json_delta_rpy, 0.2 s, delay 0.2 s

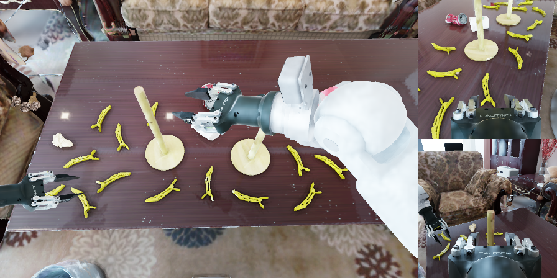R 561 47 349, 39 82 -41, 90 -43 -1, 51. L 466 371 90, 32 -64 -70, -90 -43 -2, 51. Camera 302 0 707, 45 -1 -89, -1 -100 1

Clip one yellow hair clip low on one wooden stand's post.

{"right": {"position": {"x": 2.3, "y": 6.0, "z": -3.9}, "rotation": {"roll": -0.6, "pitch": 0.7, "yaw": 0.5}, "grip": 0.50}, "left": {"position": {"x": 0.9, "y": -0.8, "z": -7.4}, "rotation": {"roll": 0.6, "pitch": 0.1, "yaw": -1.5}}}
